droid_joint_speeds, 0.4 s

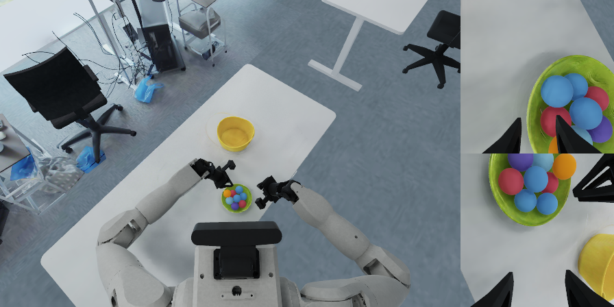R joints -12 -53 35 120 37 1 59, 469 -137 161, 33 45 -83, 61 57 56, 46. L joints 38 37 -61 -89 33 48 43, 533 11 80, -6 -63 -77, -89 -32 33, 31. Camera 37 13 1322, 47 0 -88, -1 -100 0

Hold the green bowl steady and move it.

[-0.21, 0.07, 0.15, -0.04, 0.11, 0.20, 0.24, 0.48, 0.06, 0.02, -0.09, 0.00, 0.12, -0.03, -0.07, 0.66]
